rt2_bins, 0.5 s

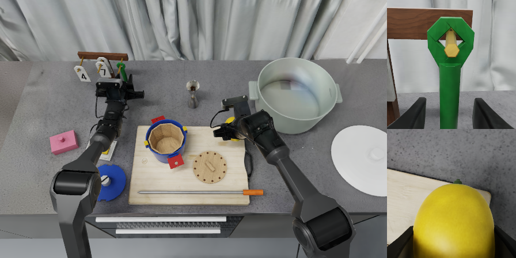R 424 -125 103, 43 9 -90, 21 -98 0, 59. L 636 252 105, 99 -7 -9, -7 -100 -2, 36. Camera 3 -2 870, 48 1 -87, 0 -100 -1

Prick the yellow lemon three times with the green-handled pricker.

0 128 128 128 128 128 128 126 128 128 127 128 128 129 162
